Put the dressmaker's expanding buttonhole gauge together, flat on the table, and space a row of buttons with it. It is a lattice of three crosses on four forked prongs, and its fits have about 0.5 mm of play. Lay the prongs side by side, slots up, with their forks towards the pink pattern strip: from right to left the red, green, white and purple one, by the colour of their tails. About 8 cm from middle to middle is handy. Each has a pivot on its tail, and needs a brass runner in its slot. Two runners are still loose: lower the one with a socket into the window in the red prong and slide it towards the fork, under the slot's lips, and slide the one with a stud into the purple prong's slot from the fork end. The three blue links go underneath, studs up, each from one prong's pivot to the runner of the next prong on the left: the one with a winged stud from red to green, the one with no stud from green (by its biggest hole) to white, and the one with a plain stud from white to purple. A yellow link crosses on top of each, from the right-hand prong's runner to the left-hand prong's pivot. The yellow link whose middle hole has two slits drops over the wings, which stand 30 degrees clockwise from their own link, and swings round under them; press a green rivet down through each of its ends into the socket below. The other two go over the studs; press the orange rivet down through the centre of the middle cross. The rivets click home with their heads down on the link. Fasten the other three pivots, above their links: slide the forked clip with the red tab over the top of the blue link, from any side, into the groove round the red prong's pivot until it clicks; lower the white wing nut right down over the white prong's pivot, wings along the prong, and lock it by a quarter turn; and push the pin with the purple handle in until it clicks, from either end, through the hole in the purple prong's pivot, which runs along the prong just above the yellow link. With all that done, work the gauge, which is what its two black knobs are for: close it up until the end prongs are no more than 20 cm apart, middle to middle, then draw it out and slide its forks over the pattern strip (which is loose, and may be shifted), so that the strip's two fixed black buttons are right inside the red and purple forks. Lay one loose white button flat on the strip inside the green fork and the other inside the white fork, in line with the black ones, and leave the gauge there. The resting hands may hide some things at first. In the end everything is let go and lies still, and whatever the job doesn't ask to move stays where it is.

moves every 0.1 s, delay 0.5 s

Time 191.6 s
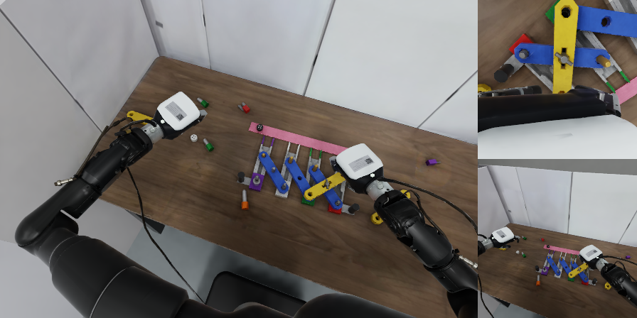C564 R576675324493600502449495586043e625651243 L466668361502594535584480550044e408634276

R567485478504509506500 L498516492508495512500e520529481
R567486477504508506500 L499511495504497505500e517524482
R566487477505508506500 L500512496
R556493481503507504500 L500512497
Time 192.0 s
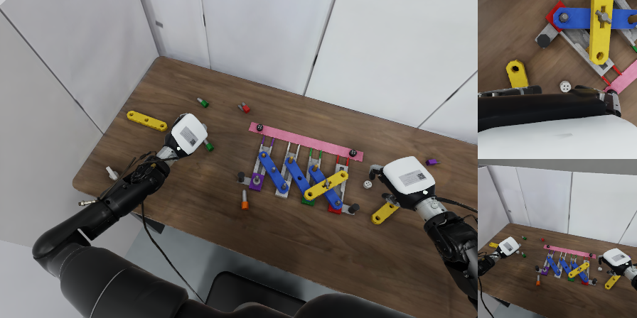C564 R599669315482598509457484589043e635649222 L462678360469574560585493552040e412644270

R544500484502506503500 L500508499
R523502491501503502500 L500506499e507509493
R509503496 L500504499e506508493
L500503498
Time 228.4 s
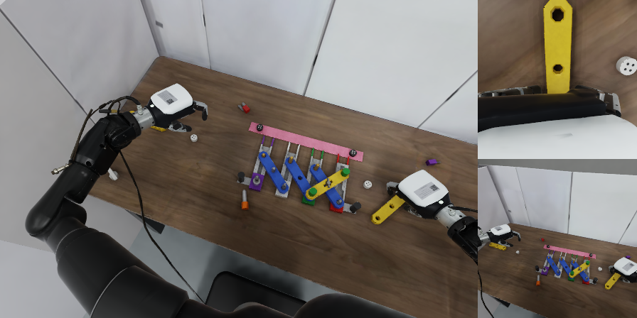C564 R619691313497600498441499581044e645632224 L471663360539592501579466551040e410633282

R499502499500499499466
R500500500500499499484
R500500500500500500490
R500500500500500500490
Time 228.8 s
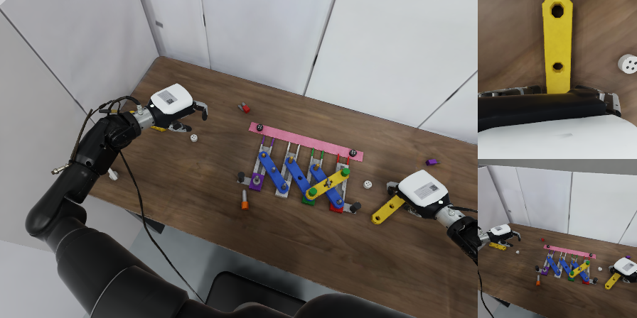C564 R619692313497600499442499581044e645633224 L471663360539592501579466551040e410633282

R500500500500500500490
hold
hold
hold
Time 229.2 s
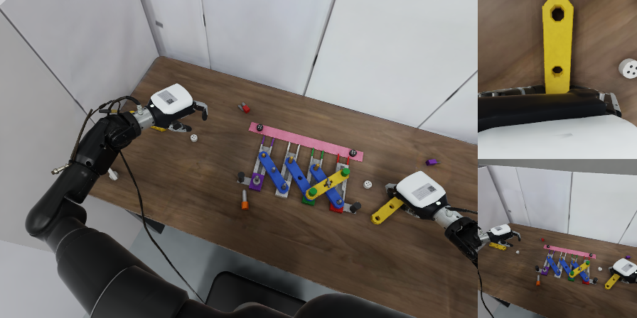C564 R619693313497600498441499581030e645632224 L471663360539592501579466551040e410633282

hold
R499482500
R497465500
R481449506
R464443513
R442455516502500501490
R431469518
R422483518502499501490
R421491517501499501490e460538549
R421496518501500502490e450542548
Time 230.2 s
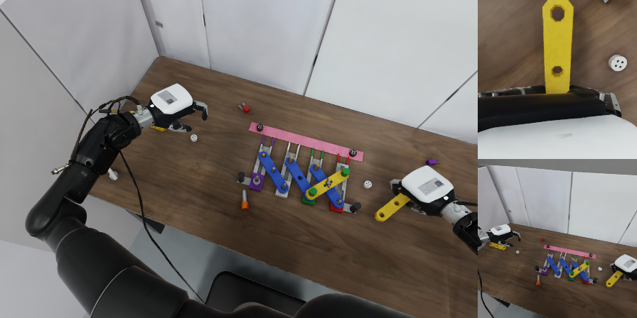C564 R616681313498600496443502582030e647628226 L471663360539592501579466551040e410633282

R421497519501501504490
R423499517500501503490
R423500517500501502490e431531540
R440508512e440531522
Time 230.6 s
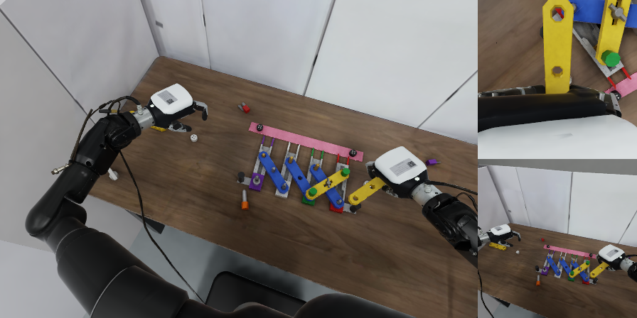C564 R594672321500600497445502584030e641632239 L471663360539592501579466551040e410633282

R456515507499499503490
R482517502
R495514500498501500490e483518491
R499508499e485519488
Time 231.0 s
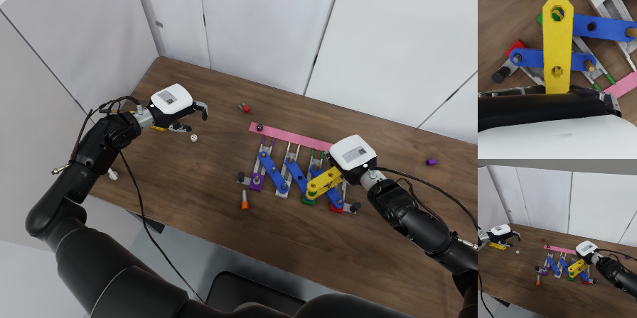C564 R567671329499600499448500585030e623645256 L471663360539592501579466551040e410633282

R497508498
R498506498
R499503499e495506496
Re495505497
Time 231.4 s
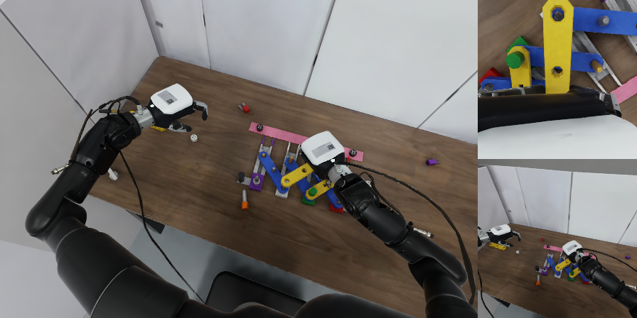C564 R553674333498600499447499585030e608652262 L471663360539592501579466551040e410633282

hold
hold
hold
hold
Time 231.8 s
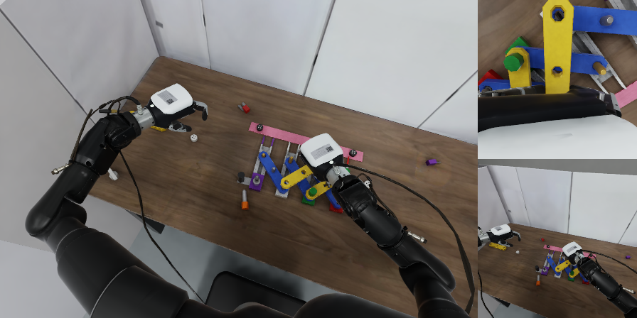C564 R553677333497600498448500585030e605657259 L471662360539592501579466551041e410633282

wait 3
R501502501
R501504501
R500506500e490513490
R499507500e486515488
R498508499
R500509499
R500504501
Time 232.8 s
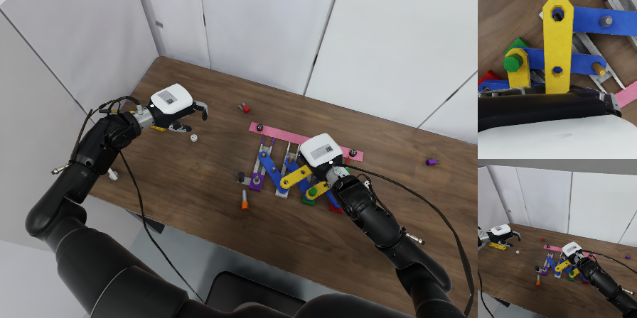C564 R553677333497600498448500585030e603658259 L471662360539592501579466551041e410633282

Re495505495
Re496505495
hold
hold
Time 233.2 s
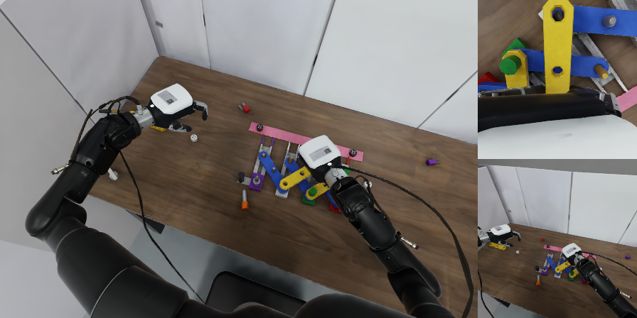C564 R553680333497600498448500585030e600662256 L471662360539592501579466551041e410633282

hold
hold
R500503500
R500505500
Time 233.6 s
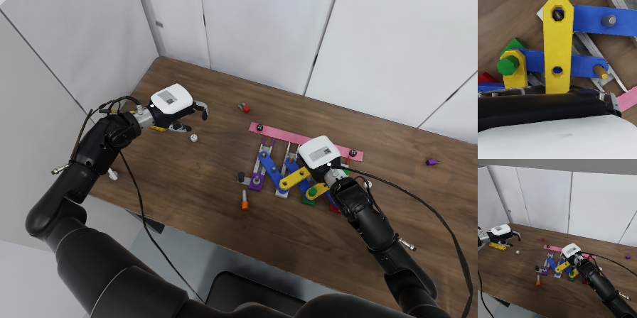C564 R553680333497600499448500585030e598663255 L471662360539592501579466551041e410633282

R500508499
R500508499e493508492
R500506499e492507492
R499506499
R500507499
R500509499
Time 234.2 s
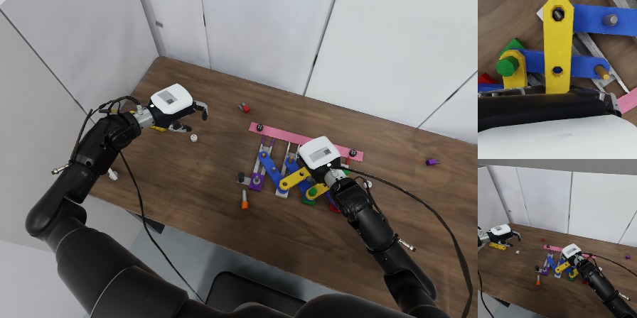C564 R553681333497600498448500585030e598663254 L471662360539592501579466551041e410633282

R500509499
R500506499
R500503499
R500502499
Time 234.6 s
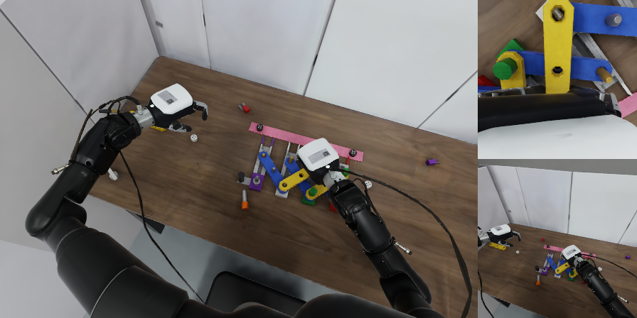C564 R553683333497600499448500585030e596665253 L471662360539592501579466551041e410633282

R500502499
hold
hold
hold
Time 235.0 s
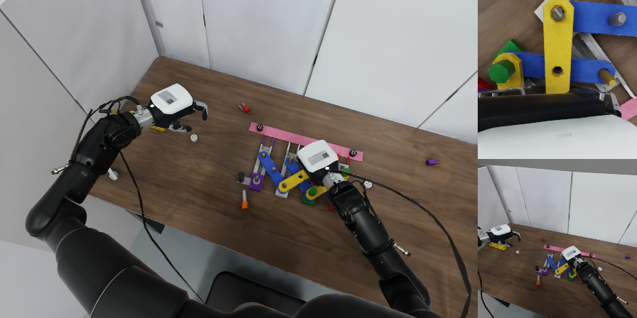C564 R553685333497600499448499586030e596666252 L471662360539592501579466551041e410633282

hold
R500498501501499500490
R500495502
R497497500
R495498498
R496498498
R497499499
R497499499500500501521e495502499
R497499499500500501521e495502499
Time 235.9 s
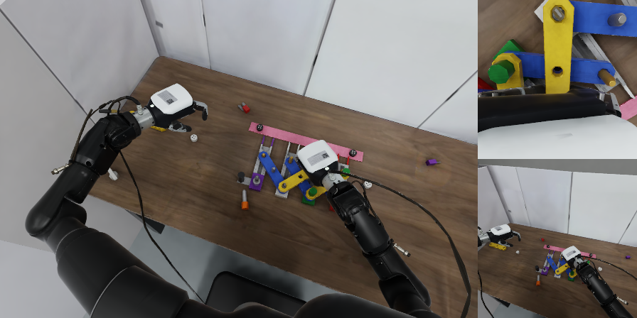C564 R553685333497600499448499585030e596666251 L471662360539592501579466551041e410633282

R496499499499500501511
R499497500500500501505
R499497501
R500498501
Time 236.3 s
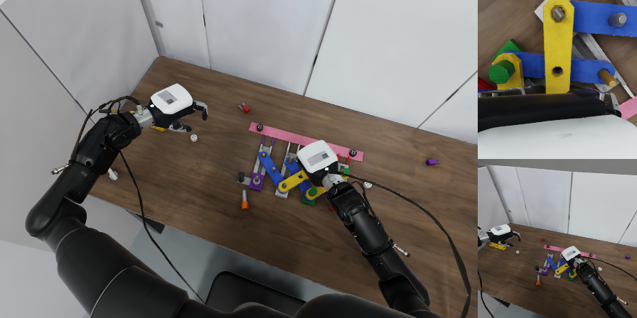C564 R553685333497600500448499585030e595666251 L471662360539592501579466551041e410633282

hold
hold
hold
hold
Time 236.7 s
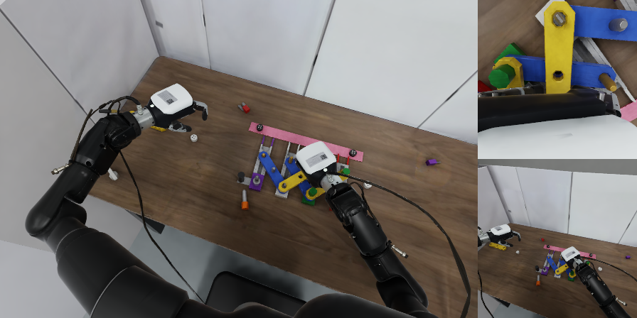C564 R552686332497600499448499585037e594667251 L471662360539592501579466551041e410633282

hold
R500496500 L487501505501494505500
R501491500 L475502509502488509500
R503477499 L461515514503482514500
R505464499 L453530516502479517500e494498492
R529466494503502503500 L452537517501477518507e500503497
R553475487505504505500 L452538518500478518507
R573485481505507505500 L454534520499477517506
R575491477504508505500 L455535520497477517500
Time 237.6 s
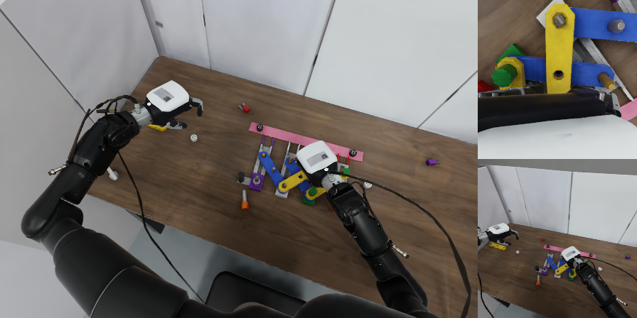C564 R552684331496600498448499585037e595666251 L465662364532595508575470559041e409632281

R573490477504507505500 L467520517497482513500
R573490477504507505500 L475506515498485510500
R575491477504508504500 L488502510499492505500
R576493477504508504500 L498504505e509511502
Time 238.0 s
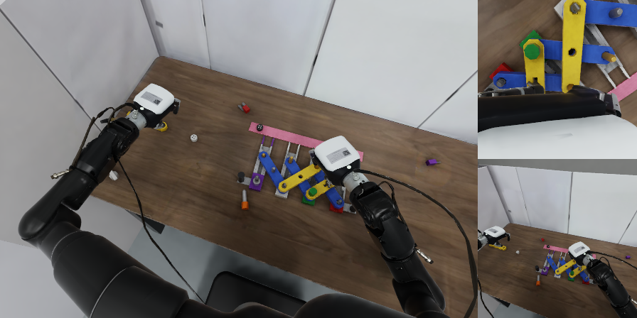C564 R563672328490599502449493586037e604664248 L445675372502599517559485579043e409633280

R575493476503508504500 L502508500e508513498
R576493476503508504500 L503509499
R576493476503508504500 L501509497
R576493476503508504500 L500505498
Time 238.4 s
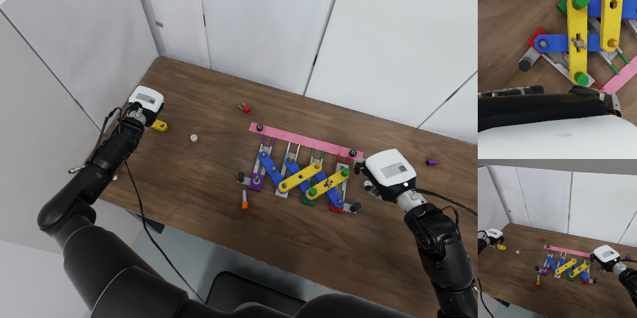C564 R588667319481598509457484589037e621661230 L431683378480597512540497592044e414636285

R563498479502507503500e521470464 L500502499
R549502483502506502500e518472472 L500502499
R526506489 L500502499e504507498
R510507494 L500502499e504507498
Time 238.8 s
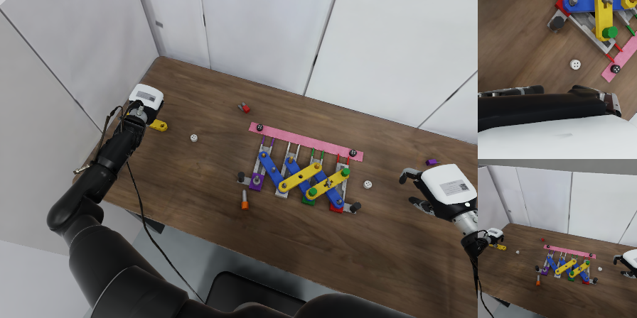C564 R613662310474595517465474590037e632653211 L431683380480597512538496592044e416638285

R501504498 L502503499
R500502499 L501503499
hold
hold
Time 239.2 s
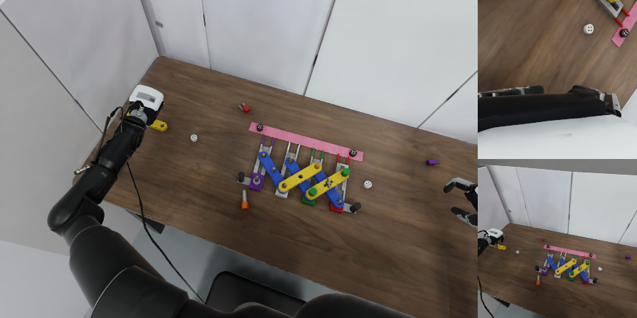C564 R634659303472593525474468591037e638644199 L431684380480597512538496592044e416639285

hold
hold
hold
L499506500
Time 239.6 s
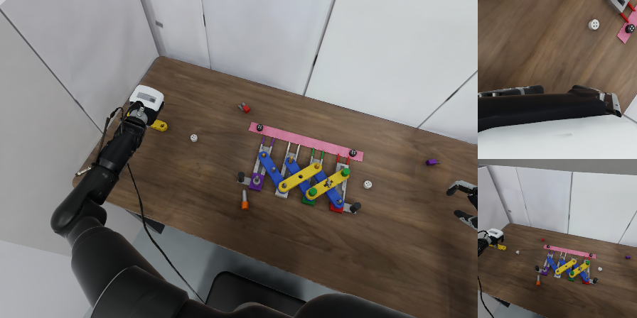C564 R635661302472593524474468591037e639643198 L431684380480597512538496592044e417640285

L500511500
L501514499
L502509500
L502507501
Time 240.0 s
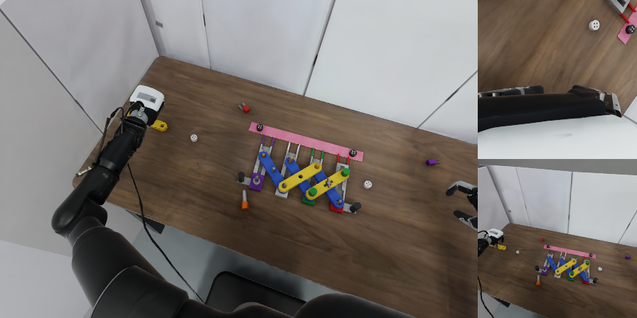C564 R635661302472593524474469591037e639643198 L432684380480597512538496592044e417640285

L502506502
L502507502
L502507502
L502506501e506508499
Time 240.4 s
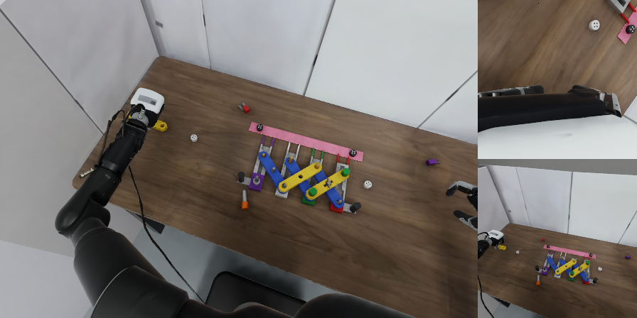C564 R635661302472593524474469591037e639643198 L431687380480597512538497593044e418642285

L502504501e506508498
L503503501
L501502501
hold
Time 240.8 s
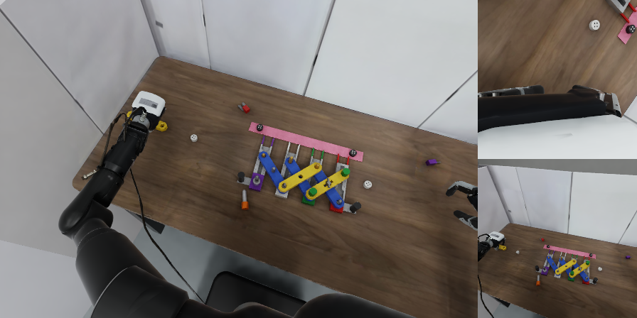C564 R635661302472593524474469591037e639643198 L431691379480597511538498593044e420643285

L500499501501501500466
L500499501501501500466
L500499501501500500484
L500499501501500500491
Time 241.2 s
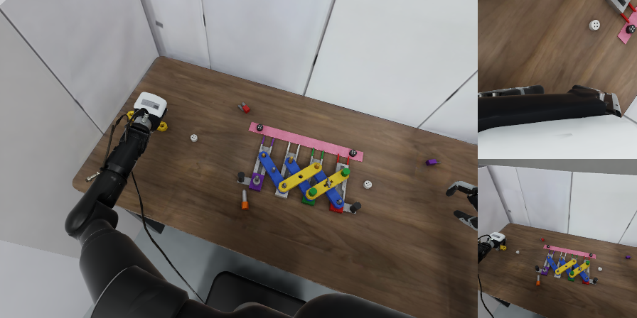C564 R635661302472593524474469591037e639643198 L432693380480597511538497592044e421645285

L500500501500500500491
L500500500500500500491
hold
hold
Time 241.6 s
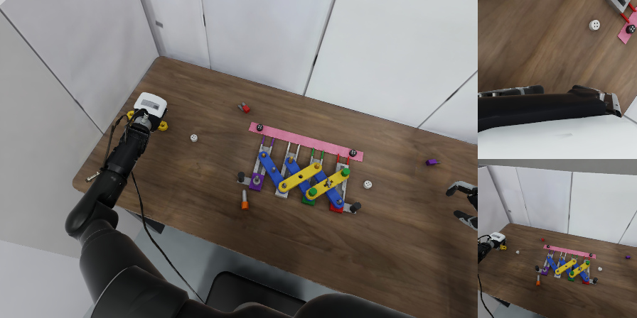C564 R635661302472593524474469591037e639643198 L432693380480597512539497592029e422645285

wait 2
L504490497500503500490
L508481494500506500490
L525481486500518500490
L538485480501528500490
L545490475501533501490
L545492472500534501490
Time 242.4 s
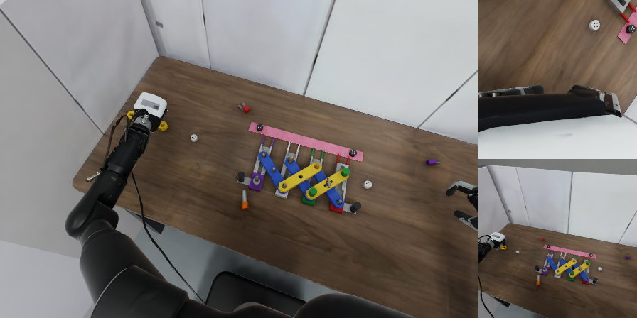C564 R635661302472593524474469591037e639643198 L432693380480597512539497592030e421645284

L546489474500534501490
L546486476501533501490
L546486477501533501490e491472515
L548485477501534500490e495470522
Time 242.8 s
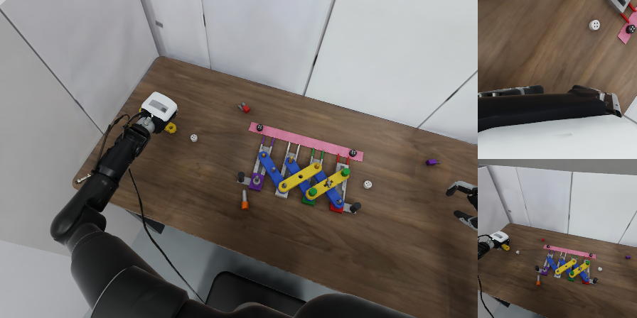C564 R635661302472593524474469591037e639643198 L441687375484597516558496582030e417642282

L545484479501534501490
L546484480501533501490
L545484482502533502490
L545483483503533502490
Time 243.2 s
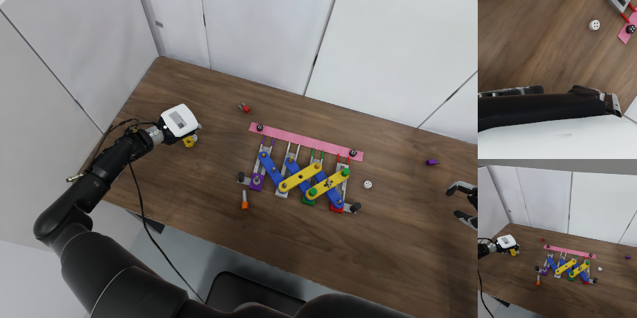C564 R635661302472593524474469591037e639643198 L462685362493597522591497542030e412636282

L548482484503534501490
L551481483502535500490e542457551
L554481484502535501490
L556481483503536501490
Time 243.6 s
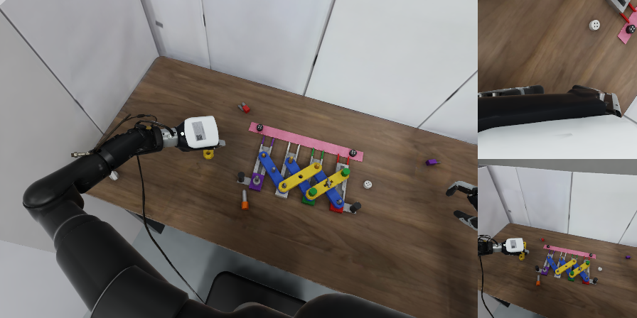C564 R635661302472593524474469591037e639643198 L480681350505597522600495498030e413623293

L557482483503535500490
L557485481502535500490
L545493485502527500490
L534499489502520500490
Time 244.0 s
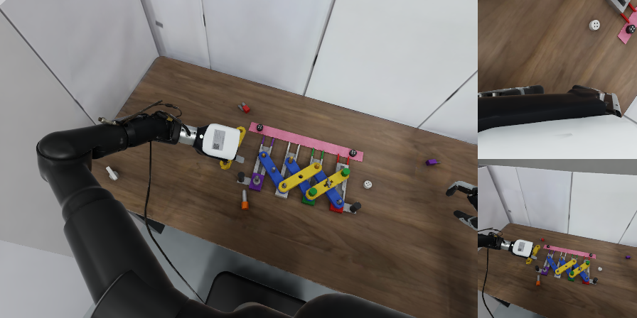C564 R635661302472593524474469591037e639643198 L494678342513597518591495460030e422610307

L518504495501510500490e531495509
L507506498e520494505
L502505501
L501504501
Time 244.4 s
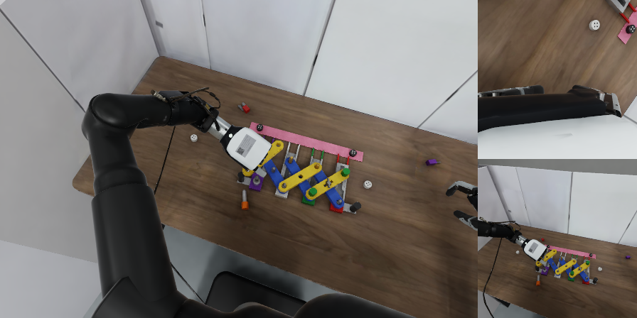C564 R635661302472593524474469591037e639643198 L515673332521597511560496420030e446600321

L502501501
L502500500e506497501
Le505497501
hold
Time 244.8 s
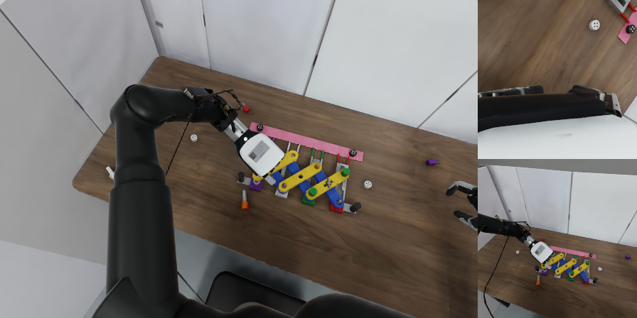C564 R635661302472593524474469591037e639643198 L520675329521597509549497413030e458599325

L503498501
L503498501
L502498501
hold
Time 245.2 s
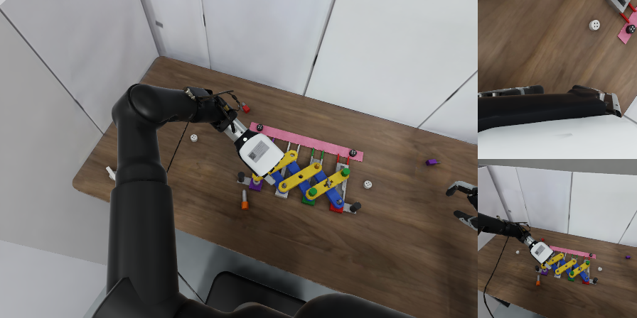C564 R635661302472593524474469591037e639643198 L520676329521597509550497413030e459599325

hold
hold
hold
L499503500
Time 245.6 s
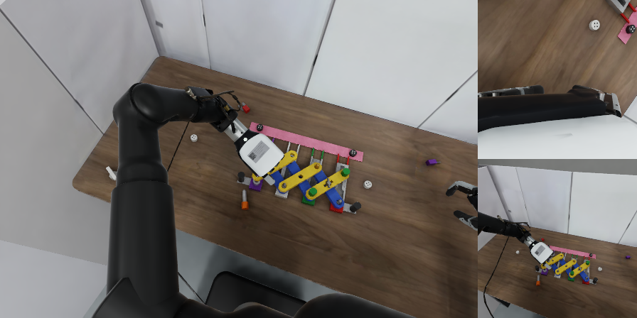C564 R635661302472593524474469591037e639643198 L520676329521597509549498413030e460598325

L499506500
L498509498
L498509497
L497508497498500501490e507501501
L498508498e508500502
L498508499
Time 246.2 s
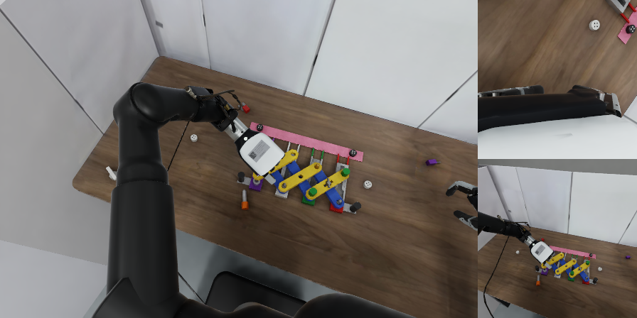C564 R635661302472593524474469591037e639643198 L521676330522597510549498413030e460598325

L500507499
L499507499
L499505498
L499504499
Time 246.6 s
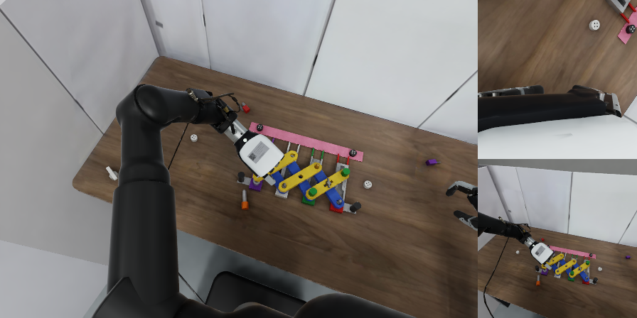C564 R635661302472593524474469591037e639643198 L521678330522597509550496413030e461600325

L499503499
L499503498
L499503498
L499503499
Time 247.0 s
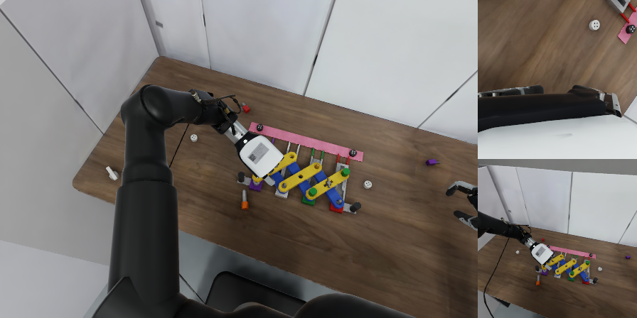C564 R635661302472593524474469591037e639643198 L521679330522597509550497413030e463600325

L499502499
L499502498
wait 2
L499503500
L499506500
L500508499
L500508499
L500507499
L500507499
L500508499
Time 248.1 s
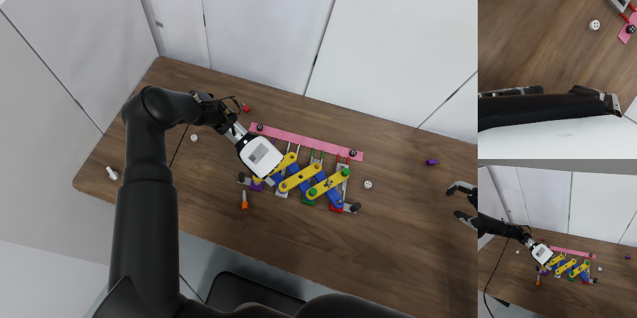C564 R635661302472593524474469591037e639643198 L521680330522597509550497413030e463601325

L499508498
L499505498
L500502499
L500501500
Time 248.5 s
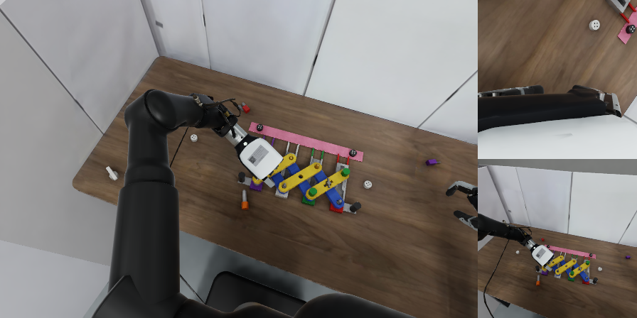C564 R635661302472593524474469591037e639643198 L521683330522597509550497414030e463603325

L500500499
hold
hold
hold
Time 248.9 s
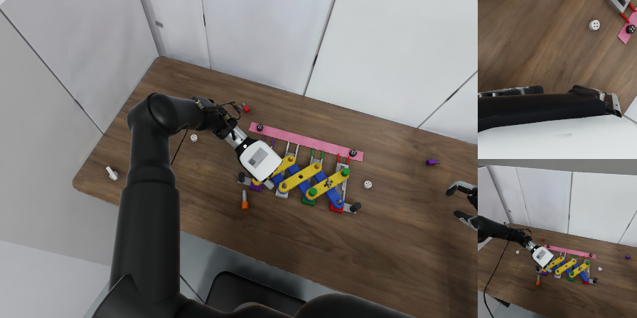C564 R635661302472593524474469591037e639643198 L521685330522597509550497414030e464605325

L499500500
L500501500
L500501500500500500528
L500501500500500500528
L500501500500500500515
L500501500500500500506
L499501500500499500505
